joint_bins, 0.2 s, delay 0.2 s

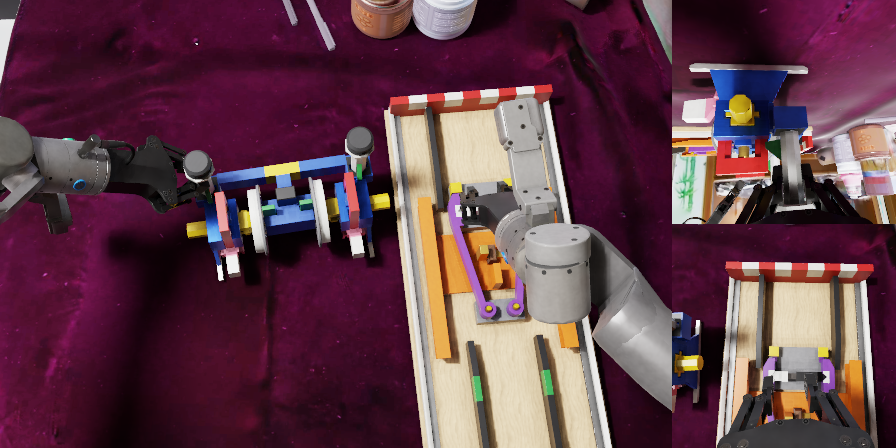R joints 40 46 -57 -106 99 41 -55, 503 -146 127, 60 13 -79, 21 -98 0, 29. L joints -93 51 129 -73 109 2 41, 506 201 119, 25 -67 -70, 93 36 -1, 18. Camera 126 13 1113, 32 2 -95, 6 -100 0

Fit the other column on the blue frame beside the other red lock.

128 128 128 128 128 128 128 106 128 127 128 129 129 128 129 0
